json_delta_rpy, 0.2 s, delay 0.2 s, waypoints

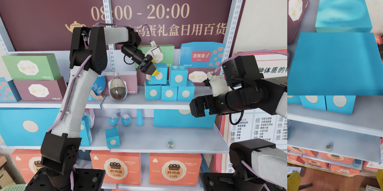R 206 -199 384, 75 18 -63, 24 -97 1, 93. L 442 -22 444, -3 -80 -60, -100 1 3, 70. Camera -246 0 670, 88 6 -47, 5 -100 -2

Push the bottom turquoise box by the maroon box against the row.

{"right": {"position": {"x": 0.1, "y": 3.6, "z": -2.1}, "rotation": {"roll": 0.3, "pitch": 0.6, "yaw": 1.0}, "grip": 1.00}, "left": {"position": {"x": -1.0, "y": -5.2, "z": 8.0}, "rotation": {"roll": -0.6, "pitch": -1.4, "yaw": -0.3}, "grip": 0.32}}
